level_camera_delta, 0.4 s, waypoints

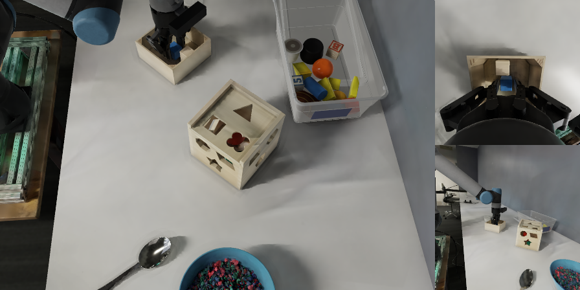R -115 807 683, 0 100 0, -68 0 -74, 38. Camera 841, -1 89 45, 100 1 0

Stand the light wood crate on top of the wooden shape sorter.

R500468500500500500500
